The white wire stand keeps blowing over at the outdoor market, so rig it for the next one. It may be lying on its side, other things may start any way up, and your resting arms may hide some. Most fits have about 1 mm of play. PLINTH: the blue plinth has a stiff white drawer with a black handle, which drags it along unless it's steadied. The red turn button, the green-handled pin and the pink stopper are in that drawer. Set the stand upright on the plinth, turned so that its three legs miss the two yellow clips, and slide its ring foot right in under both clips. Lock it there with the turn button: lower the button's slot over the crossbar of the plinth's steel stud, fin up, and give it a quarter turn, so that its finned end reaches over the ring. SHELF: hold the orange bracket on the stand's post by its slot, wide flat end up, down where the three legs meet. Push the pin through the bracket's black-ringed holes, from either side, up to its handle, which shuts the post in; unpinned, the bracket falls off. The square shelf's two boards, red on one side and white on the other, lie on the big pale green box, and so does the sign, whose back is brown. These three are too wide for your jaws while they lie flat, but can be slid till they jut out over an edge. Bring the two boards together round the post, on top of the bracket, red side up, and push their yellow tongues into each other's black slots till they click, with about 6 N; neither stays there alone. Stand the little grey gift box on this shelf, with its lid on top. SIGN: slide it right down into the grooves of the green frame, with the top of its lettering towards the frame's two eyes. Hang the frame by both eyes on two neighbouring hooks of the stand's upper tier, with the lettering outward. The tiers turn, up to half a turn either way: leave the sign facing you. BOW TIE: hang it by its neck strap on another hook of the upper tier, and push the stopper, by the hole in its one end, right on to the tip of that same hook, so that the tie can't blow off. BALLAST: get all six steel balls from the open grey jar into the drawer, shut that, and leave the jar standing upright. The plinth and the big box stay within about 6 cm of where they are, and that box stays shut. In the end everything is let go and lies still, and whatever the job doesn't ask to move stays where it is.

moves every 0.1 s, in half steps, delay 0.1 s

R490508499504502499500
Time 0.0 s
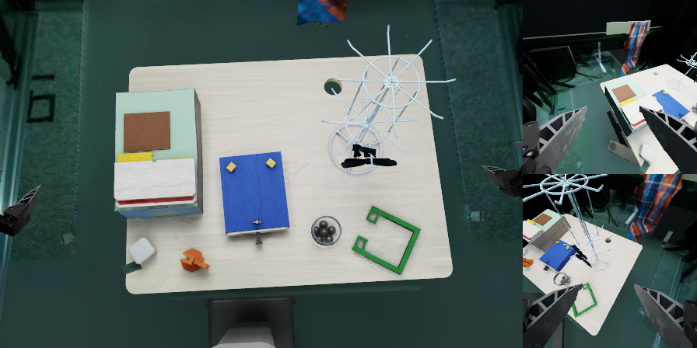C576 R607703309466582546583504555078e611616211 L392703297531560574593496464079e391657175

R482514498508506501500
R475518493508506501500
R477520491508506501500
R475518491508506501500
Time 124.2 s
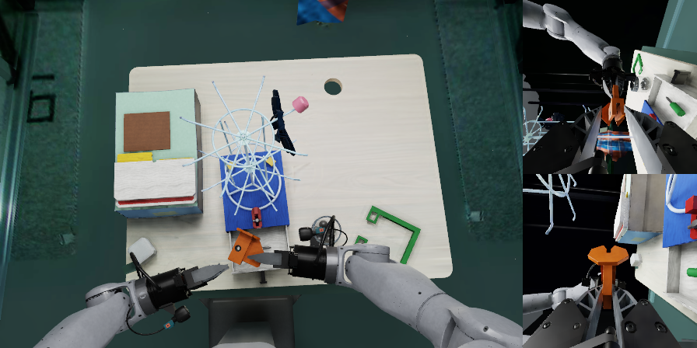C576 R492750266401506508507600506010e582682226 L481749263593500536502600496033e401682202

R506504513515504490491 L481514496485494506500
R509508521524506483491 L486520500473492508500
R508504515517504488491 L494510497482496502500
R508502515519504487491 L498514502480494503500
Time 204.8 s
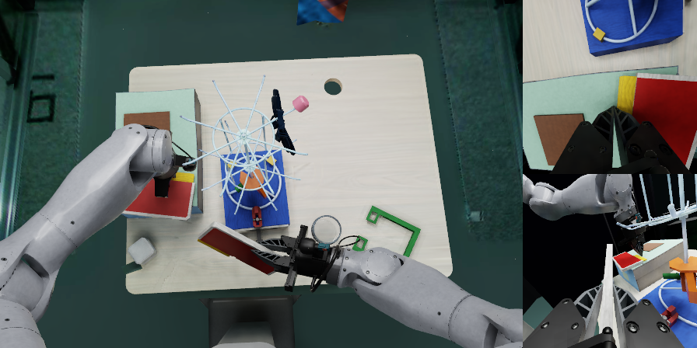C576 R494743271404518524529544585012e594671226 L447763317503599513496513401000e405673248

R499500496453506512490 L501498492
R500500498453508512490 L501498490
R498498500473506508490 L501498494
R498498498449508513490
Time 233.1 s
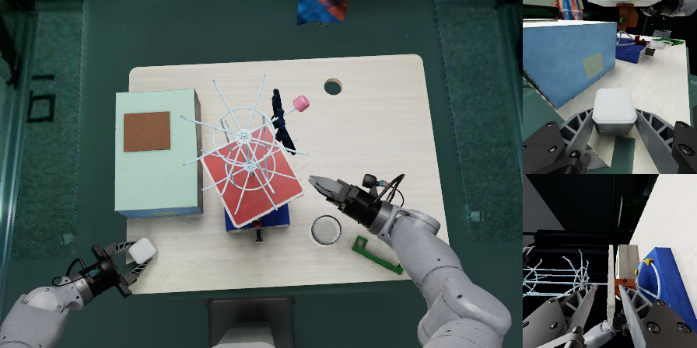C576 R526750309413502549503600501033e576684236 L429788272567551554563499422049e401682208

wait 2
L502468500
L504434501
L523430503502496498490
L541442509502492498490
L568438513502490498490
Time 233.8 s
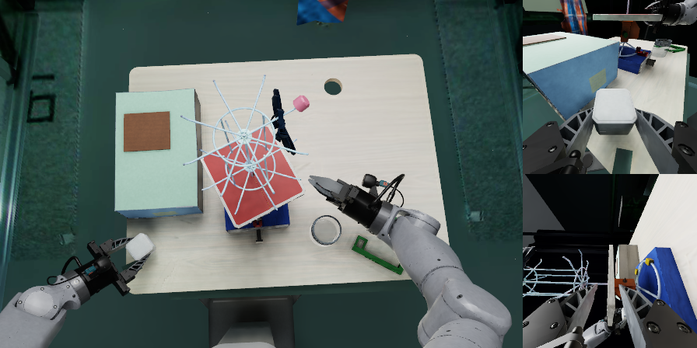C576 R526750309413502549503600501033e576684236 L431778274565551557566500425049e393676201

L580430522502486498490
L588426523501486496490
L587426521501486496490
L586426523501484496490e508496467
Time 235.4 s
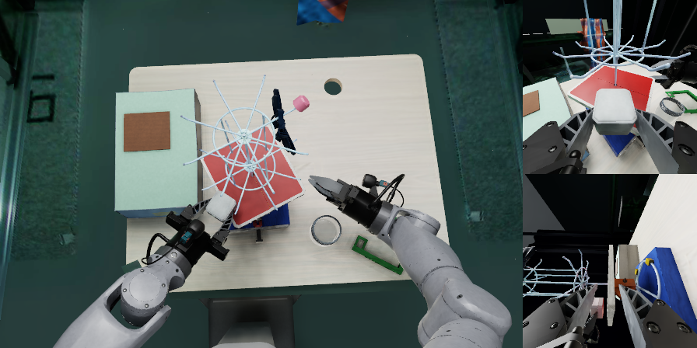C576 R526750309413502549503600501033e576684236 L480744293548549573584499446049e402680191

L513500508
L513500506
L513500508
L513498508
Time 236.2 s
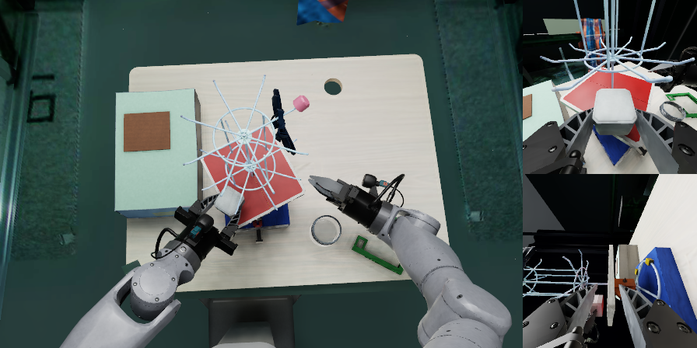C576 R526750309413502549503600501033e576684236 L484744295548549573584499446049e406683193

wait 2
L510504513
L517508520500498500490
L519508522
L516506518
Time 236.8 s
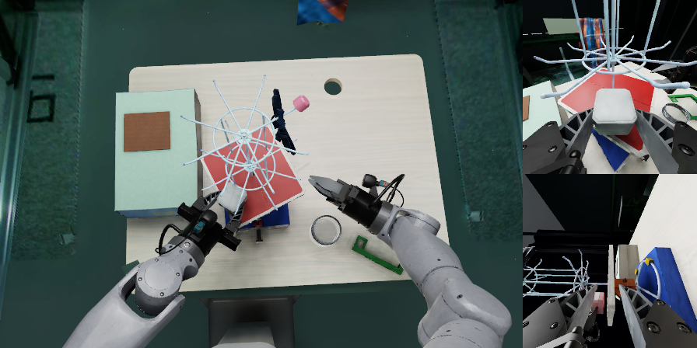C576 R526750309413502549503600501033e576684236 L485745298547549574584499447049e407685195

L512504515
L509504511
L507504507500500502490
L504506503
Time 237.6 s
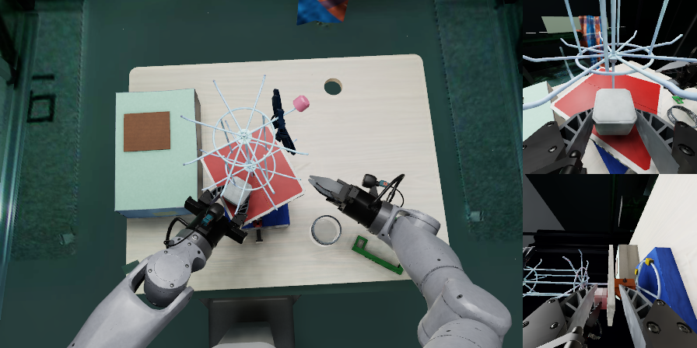C576 R526750309413502549503600501033e576684236 L488747301546549574585500447049e411687197

hold
hold
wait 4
L500500500498500500518
L500500500498500500518
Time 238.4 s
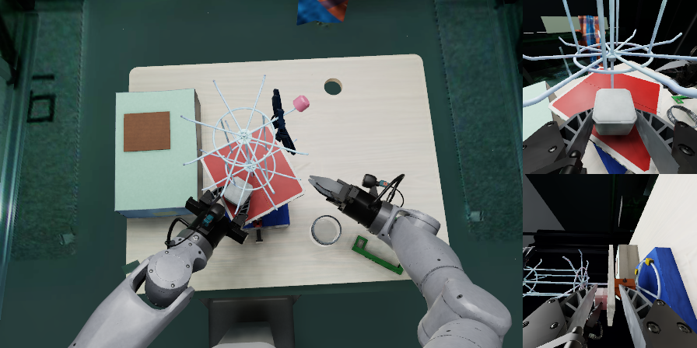C576 R526750309413502549503600501033e576684236 L488748301546549574585500447050e411688197

L500498502500500498515
hold
hold
hold
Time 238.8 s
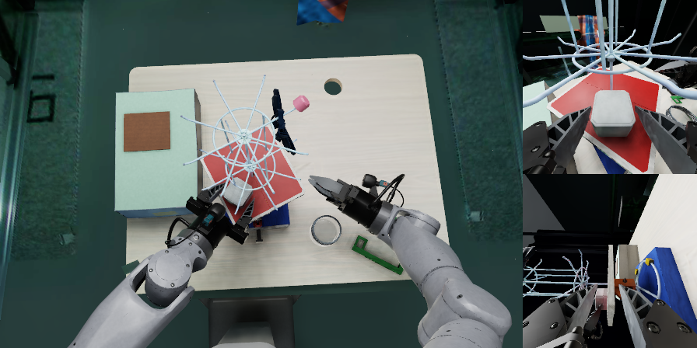C576 R526750309413502549503600501033e576684236 L488748301547549573585499447066e410687197

hold
R505498491498498498495 L493494493
R510494485498496498495 L488490483
R516492482498494498500 L485488476
R516492480497494496500 L484488474
R513492478497494496500 L485486476
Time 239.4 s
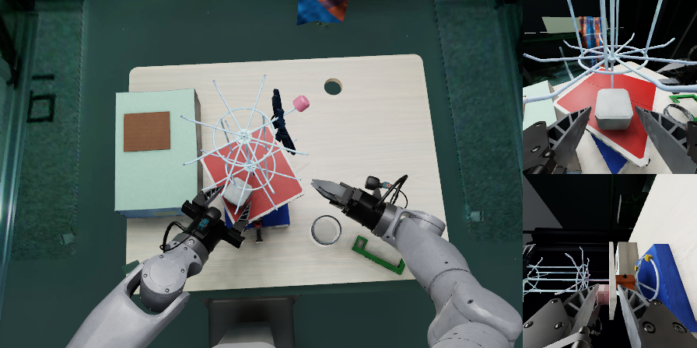C576 R527749307412503547504600500028e580682234 L486745298547549574585499447066e408686195

R515492478496494497500 L485486476
R516492480496494497500 L483486476
R514494484498496498500 L487490479
R506496481496496499500 L482492484
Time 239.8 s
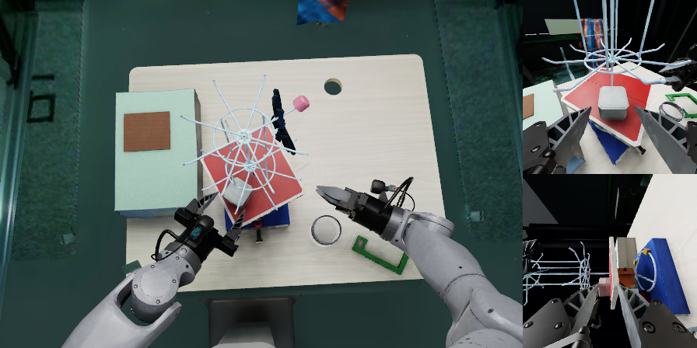C576 R530747302410507543506600497028e585679232 L483742294547549574585499447066e404682192

R499496474494494499500 L476492487498498502500
R498496472494494499500 L472494488
R499498480 L480496488
R494500485496500501500 L479498493496498501483
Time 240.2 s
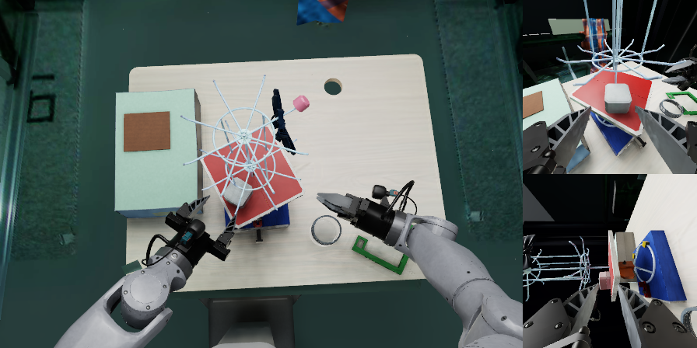C576 R529747298409509539507600494028e588677230 L479741292546550574585500448066e401679190

R488502483494500503500 L475498497496498501483
R486502482494498503500 L470498500496498503491
R484502484494500503500 L470500500
R484502484 L471500498496498501500
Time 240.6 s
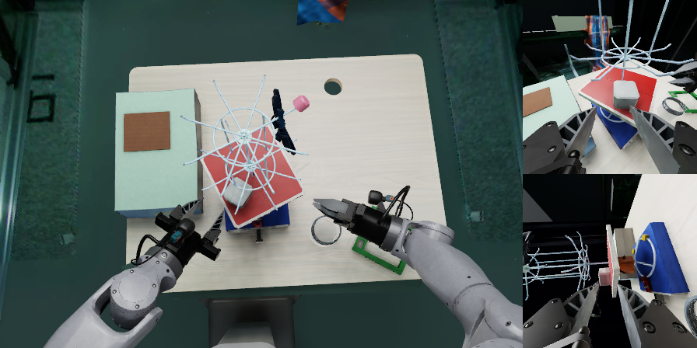C576 R527747295408509539506599491028e589676228 L474741292544552573586499449050e399677189

R484502482496500503500 L469500498496496501500
R486502484494500503500 L469500498496496503500
R488500487 L475500497
R486500486494500503500 L480502503496498501500
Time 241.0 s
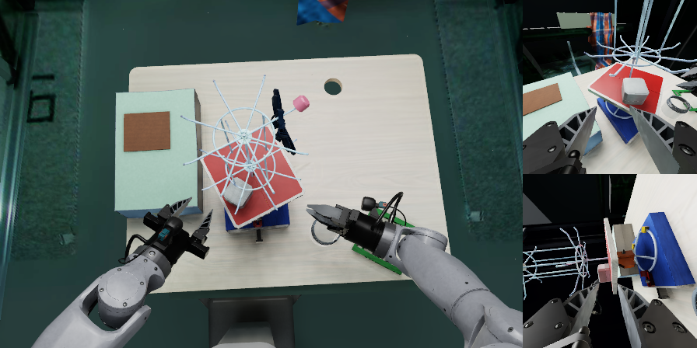C576 R523748292408509538504599487028e589677226 L467740293542554573587498451050e396674189

R484502482494500503500 L480502505494498501500
R479504479494498503500 L479502507496498503500
R479504481494500503500 L479500511496498503500e501500496
R477502481492500503500 L479502509496496503500e503502496
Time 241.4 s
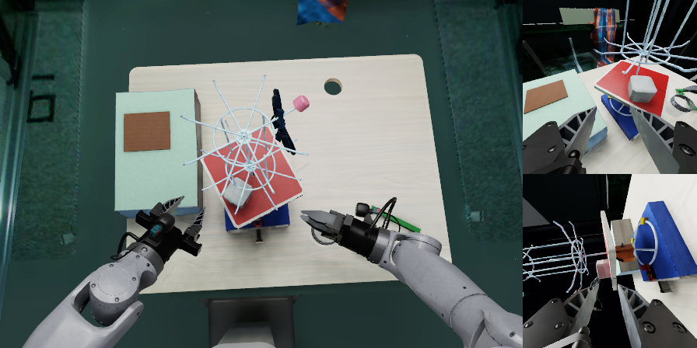C576 R520748288408509538502599483028e589677224 L463741294541557572588497452050e395673189

R475502479492500503500 L477500509496494501500
R477502479495500505500 L478504505494496501500
R482502482494500503500 L482502504
R480504484494500503500 L485504510496498503500
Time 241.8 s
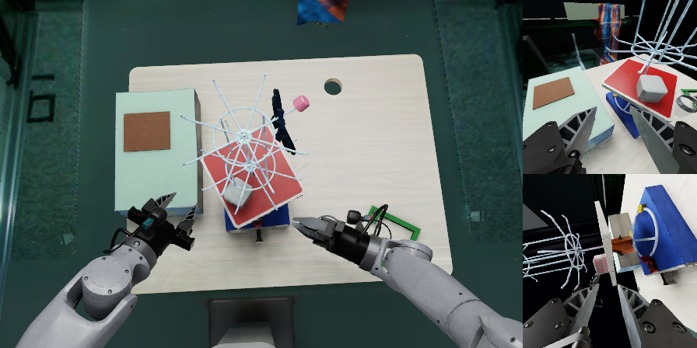C576 R515749284408509538500598478028e589677222 L460741296538558571589496455050e395674189

R478504483494500503500 L484506516494496503500
R475506481492502503500 L485504522494494503500
R473506481492502503500 L484504520494494501500
R473506481494500503500 L484502520496494501500
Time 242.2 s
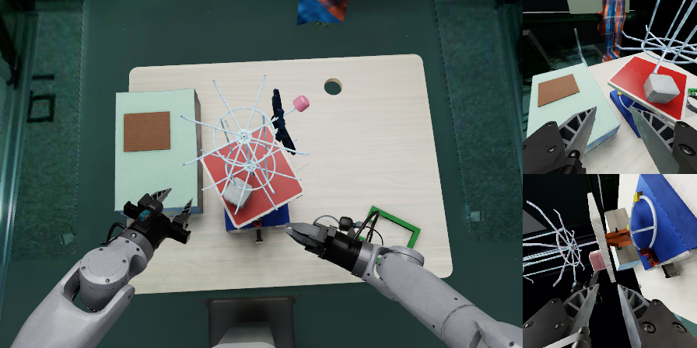C576 R511750281408509538499596473028e588678221 L457742299535562570591495458050e396675191

R474504483495500505500 L484504520496496503500
R476506483493502505500 L484506520494496503500
R478506485494502503500 L486504518496496501500
R478506487494502501500 L488502520496494501500
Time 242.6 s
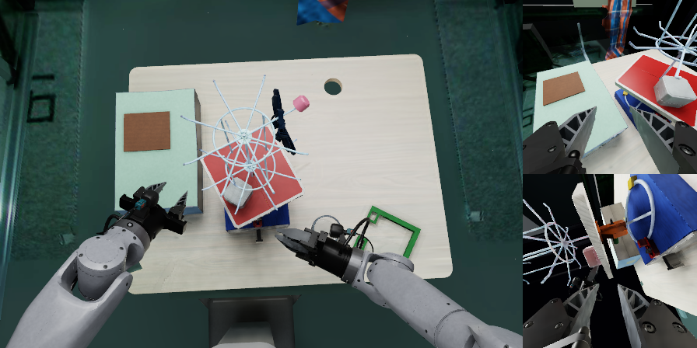C576 R507751279408508538496595470028e587680220 L454743302533565569592495461050e396676193

R476506489494502503500 L489508522492494503500
R474506489494502503500 L488506528494494503500
R476510489494504503500 L488506528494494501500
R476508489494502503500 L487506526492494501500
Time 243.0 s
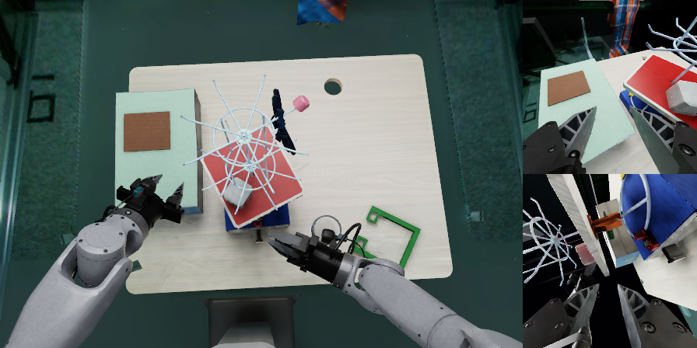C576 R502753277409509540495594466028e585681218 L451745307529568567593494465050e398679197

R474510487494502501500 L488504528494494503500
R474510489494504501500 L488504530494494503500
R474508487494502503500 L488508528494494503500
R483504492 L492504519
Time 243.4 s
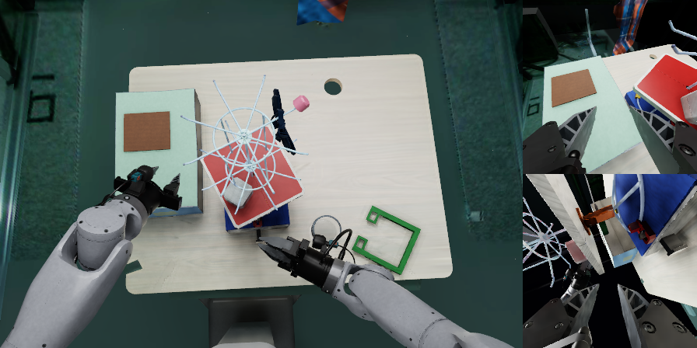C576 R497755274409510541493593463028e583683217 L449746312525572565595494469050e401682201

R485508494496502503495 L494506515496496501500
R481512494494504501495 L492510517492494501500
R475512491492504501500 L489508526492494501500
R473510493494504503500 L489506528494494501500
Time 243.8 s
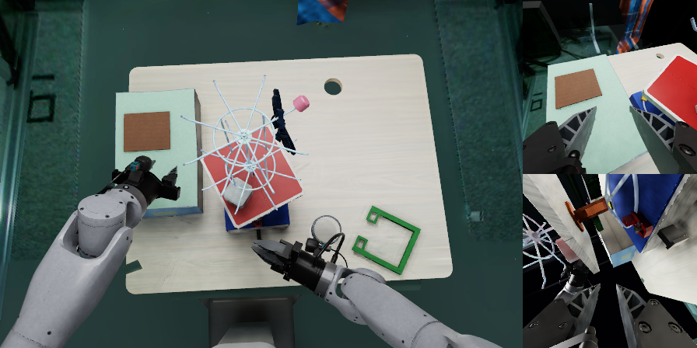C576 R494757273410511542492591460024e580685216 L447748316522575563596494473050e403684205

R473510493494504503500 L487506526494494503500
R475514493494504501500 L489506526492494503500
R477514491494504501500 L489506526492494501500
R475512493494504501500 L489506528494496501500
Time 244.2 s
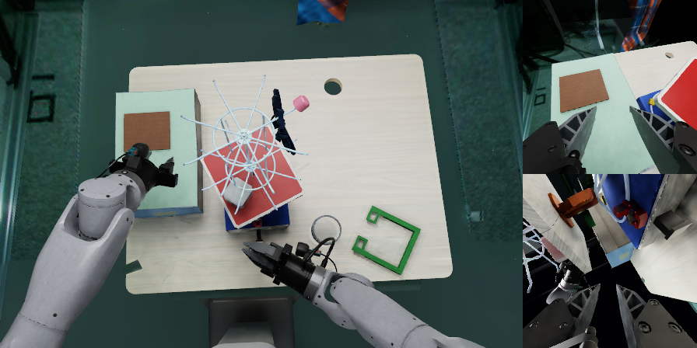C576 R489759272411511544489589456024e577687215 L444749321519578559597494477050e405686211

R483508494 L492504517
R483508496496502501500 L494504517496496503500
R481512496494504501500 L492510517492494503500e496496533
R475512495494504503500 L491508525492494501500e495492539
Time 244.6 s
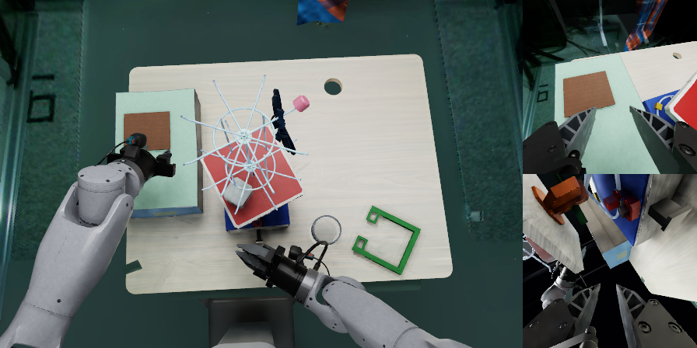C576 R485761272412512546488588454024e574688214 L442750325516580557598494481050e407687216

R475512493494504503500 L485506526492496503500
R475512495494504501500 L487508526492496503500
R475512495494504501500 L491508525494496503500
R477512495494504501500 L489508526494494503500
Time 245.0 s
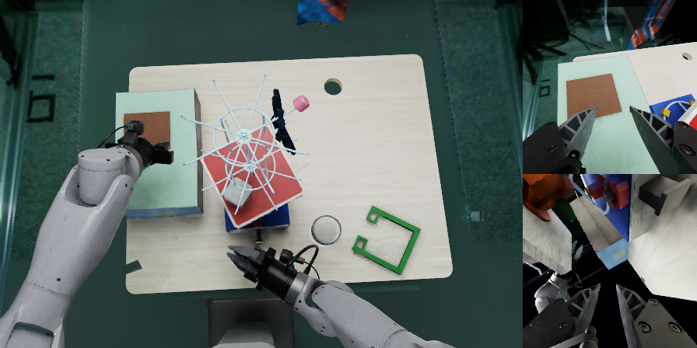C576 R480763271413513548486586451024e570690213 L440752331513584553599494485050e407686223

R475512493494504501500 L489508524492494503500e499490538
R483508496 L494504515494496501500e490486530
R484506498496500503500 L488504518496498503495
R482508502494500503500 L486508520494496503495
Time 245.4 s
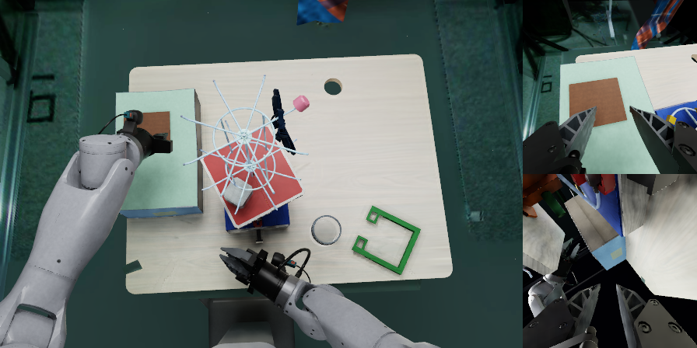C576 R476765270414514549484584448024e566692213 L437753336510586550599495489047e409685230

R476506505494500503500 L489508524492494503500
R476506505494502503500 L491506525492494503500
R476506505495502505500 L491508525494496503500e498482543
R476506505495500505500 L489508526494496503500e494478543
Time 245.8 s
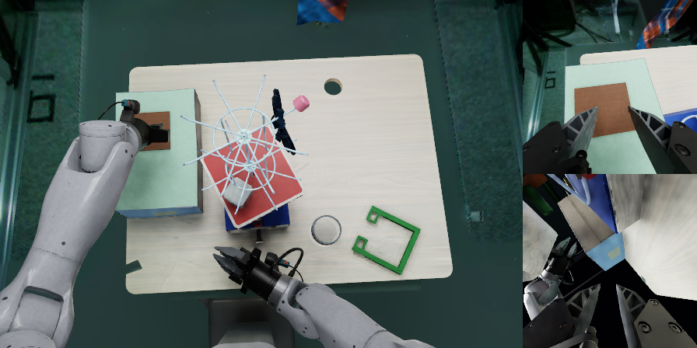C576 R472767270414514549482581445024e563693214 L436755340507588546600495493045e411684236

R477506507494500503500 L479508525493494505500
R476506505494500503500 L485506524492494503500
R482504504 L496504515
R485502506496500503500 L494504515496498501500
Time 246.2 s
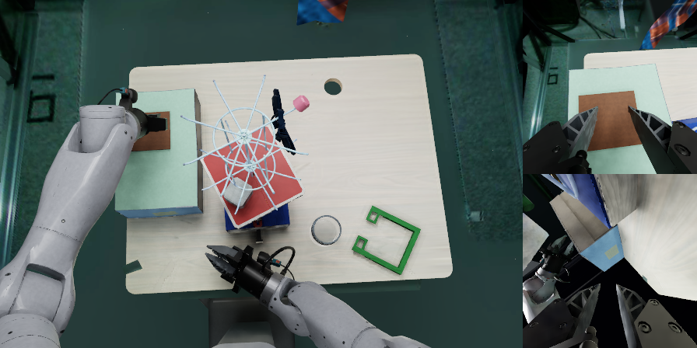C576 R467768271414514548480579441024e559694215 L433756345504590543600497498045e412681244

R483502506495500505500 L492506515494496503500e500478532
R481502509495500505500 L492504517494496503500e498476534
R483502510 L486504518497498504500
R485502508496500503500 L488506516496498503500
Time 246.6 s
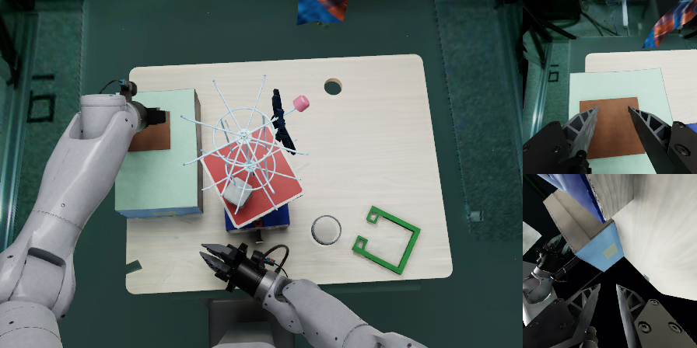C576 R464769272413514548478576439024e555695216 L431757348502592540600497500045e412677249

R487502508 L496504513496498503500
R491502507498500502500 L495502509
R491502507 L497504506496498501500e499482520
R491502507498500502500 L495504507e499480522
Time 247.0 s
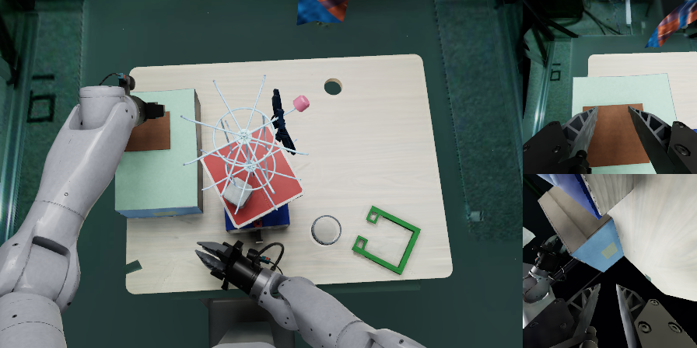C576 R462769273413513547478574437024e553696218 L431758350502593538600497502045e414676253

R491500505 L485500512497498506500
R493500505496500503500 L489504508
R493500505 L497504506
R493500505 L495504507498500500500
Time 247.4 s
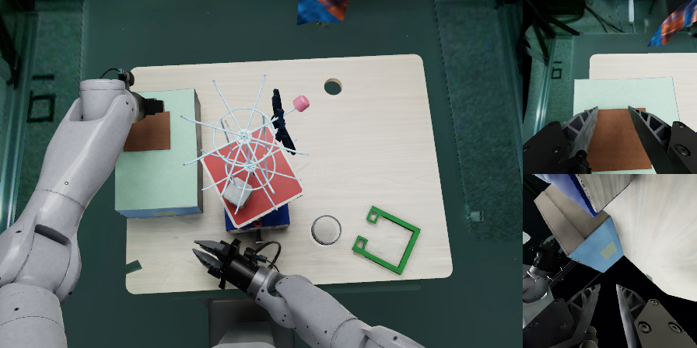C576 R460770274412513547476573435024e550696219 L429758352500593536600499504045e416672257

R493500505498500502500 L497502508496498501500
R493502505 L497502508e505482522
R491502507498500502500 L497502506e503482520
R491500507 L487502506497500504500
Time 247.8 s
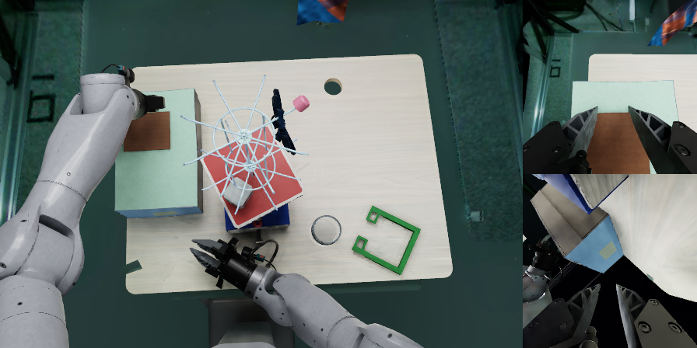C576 R458770275412513546476571434024e548696220 L429759354500594534600498505045e417670261

R491500507498500502500 L489504508
R493500505 L497502508498498502500
R494500503 L497502504
hold
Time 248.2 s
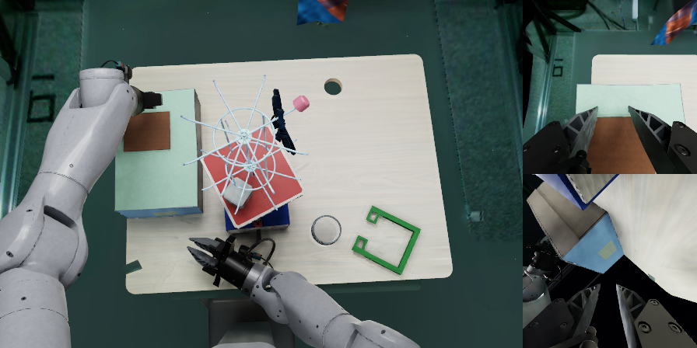C576 R457770275412512546475571434024e546696221 L428759356498594533600500507045e419668263

hold
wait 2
L500504498
L502510498
L501512496
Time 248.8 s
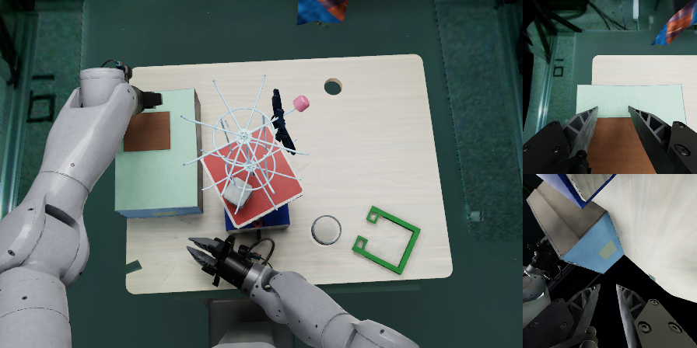C576 R457770275412512546475571434024e546696221 L427760356498594533600500506045e420668263

L501512496
L499514496
L499514496
L500508498
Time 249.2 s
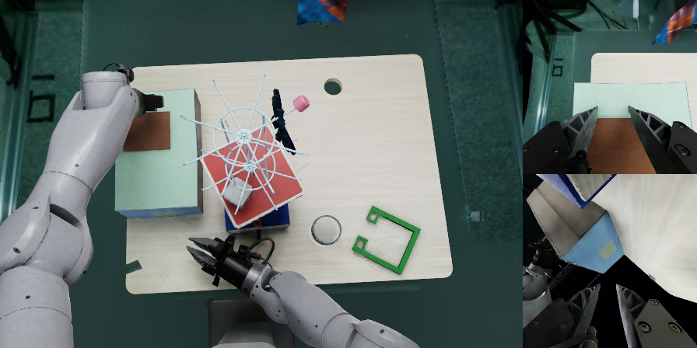C576 R457770275412512546475571434024e546696221 L428762355498594533600500506045e421669263

L501502494
L503500490
L502504486e483500492
L502504486e483498494
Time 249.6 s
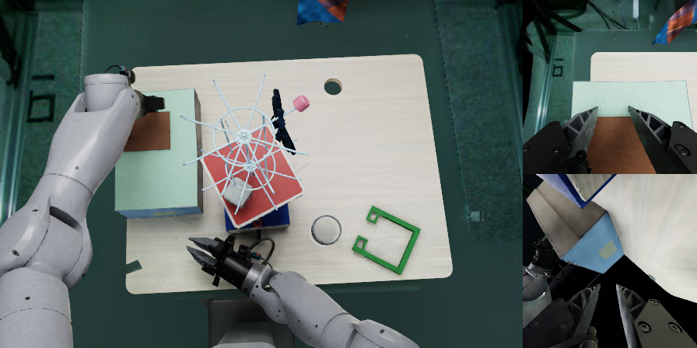C576 R457770275412512546475571434024e546696221 L429763354499594533600499507045e419669262

L496500488
L500500488
L502504484
L502504484
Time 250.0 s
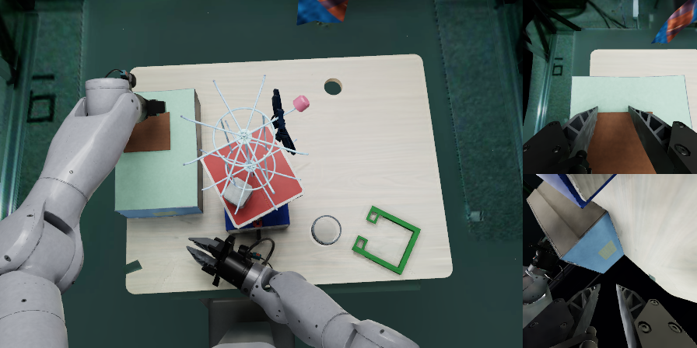C576 R457770275412512546475571434024e546696221 L429762352498594533600500506045e417670261

L502502486
L500504484
L500502486
L502504484e485494496
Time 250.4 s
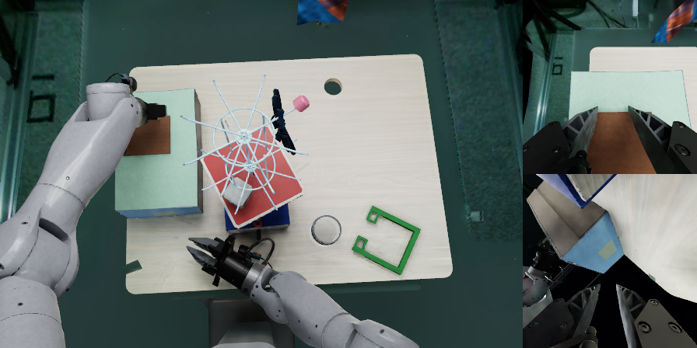C576 R457770275412512546475571434024e546696221 L429762350498594533600500506045e415671259

L502502486e483494496
L496500488
L500500488
L502504486
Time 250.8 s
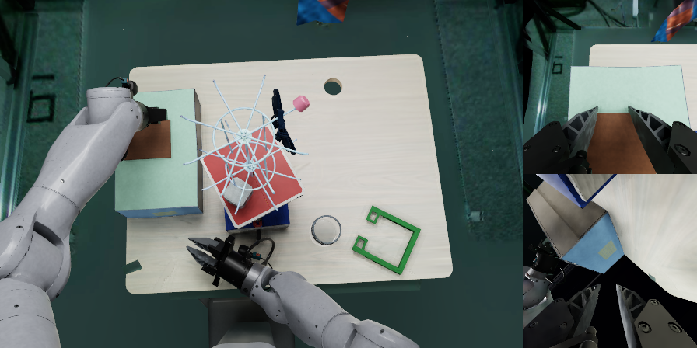C576 R457770275412512546475571434024e546696221 L430762347498594533600500506045e412670257

L500502486
L502500486
L502502486
L502502486e488492498
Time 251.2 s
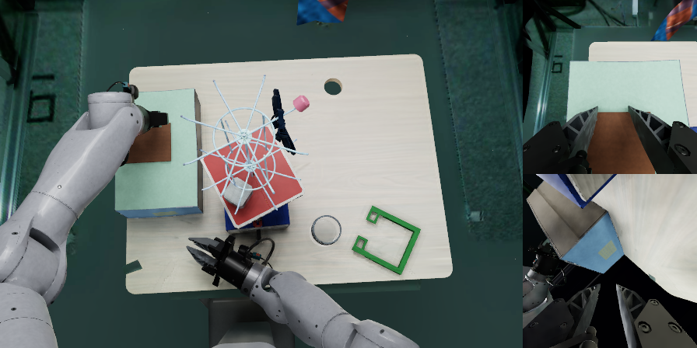C576 R457770275412512546475571434024e546696221 L431762345498594533600500506045e410671256

L500502486e486490498
L496500488
L501500490
L502502486
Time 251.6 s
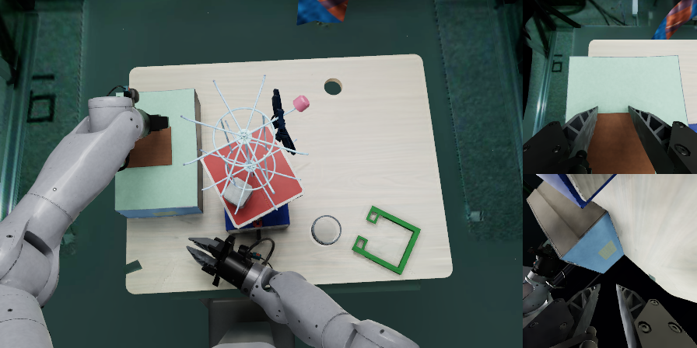C576 R457770275412512546475571434024e546696221 L431762343498594533600500506045e408670255

L502502484
L502502486
L502502486
L502502486
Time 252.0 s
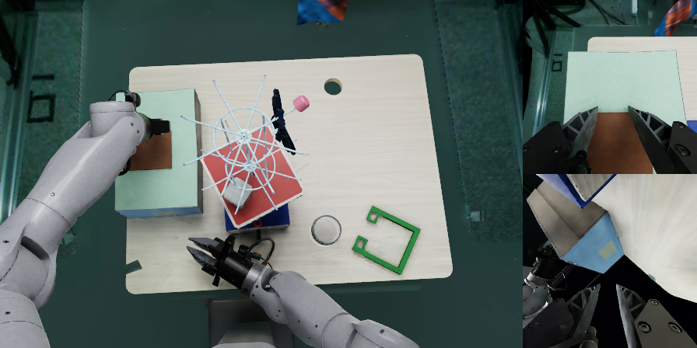C576 R457770275412512546475571434024e546696221 L432762341498594533600500506045e407670253

L502502486e490494497
L502502486e488492498
L498500488
L501498490
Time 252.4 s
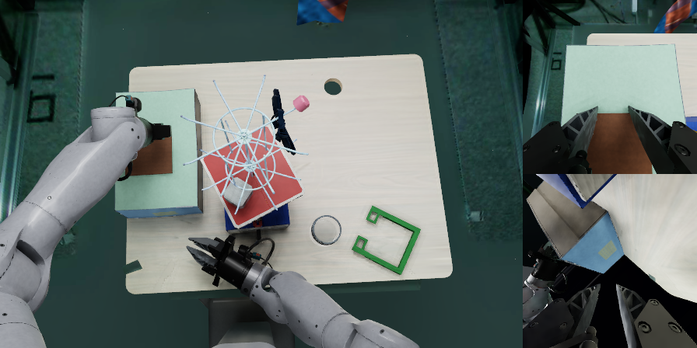C576 R457770275412512546475571434024e546696221 L433762339498594533600500506045e405670252

L500502486
L500504484
L502502486
L502500486
